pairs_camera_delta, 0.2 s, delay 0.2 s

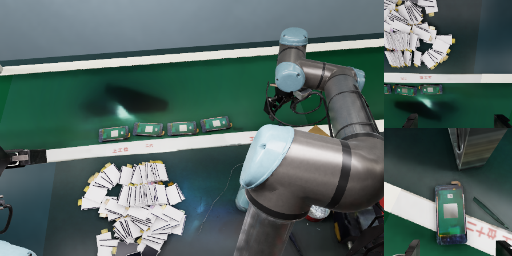R 321 -48 1080, 10 68 73, -89 39 -24, 88. L -360 64 634, -5 6 100, -99 9 -5, 88. Camera 1000, 0 -53 -85

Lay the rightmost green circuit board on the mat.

R: position x=-6 y=+7 z=+28 rotation rx=-2.3 ry=+0.2 rz=-1.9
